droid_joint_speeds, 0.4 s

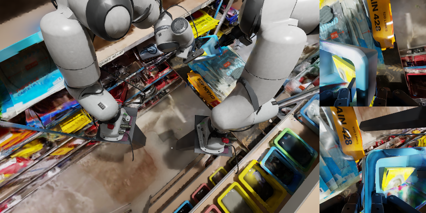R joints 21 25 -38 -114 47 104 114, 527 -305 172, -16 58 -80, -35 73 59, 17. L joints -34 16 -4 -134 40 180 73, 453 -135 173, 38 -33 -86, -37 80 -47, 37. Camera -189 5 887, 33 3 -94, 12 -99 1

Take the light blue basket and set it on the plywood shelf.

[0.00, 0.02, 0.00, 0.02, -0.01, -0.01, 0.00, 1.00, 0.00, 0.00, 0.00, 0.00, 0.00, 0.00, 0.00, 0.57]
